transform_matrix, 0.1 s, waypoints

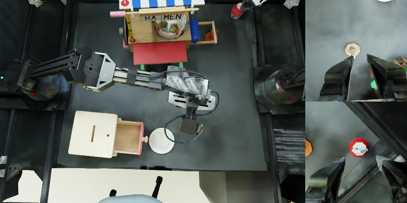R 349 -348 93, 24 24 -94, 72 -69 0, 59. L -75 -88 84, 1 5 -100, 14 99 5, 24. Camera -239 26 818, 22 1 -97, 2 -100 -1
right matrix: 0.652 0.721 0.236 0.349 0.678 -0.693 0.244 -0.348 0.340 0.001 -0.941 0.093; gripper: 0.059
left matrix: -0.990 0.144 0.005 -0.075 0.144 0.988 0.054 -0.088 0.003 0.054 -0.999 0.084; gripper: 0.024

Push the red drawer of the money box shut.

right matrix: 0.650 0.722 0.235 0.349 0.680 -0.691 0.245 -0.347 0.339 0.000 -0.941 0.093; gripper: 0.060
left matrix: -0.990 0.137 0.013 -0.108 0.137 0.983 0.121 -0.062 0.004 0.122 -0.993 0.079
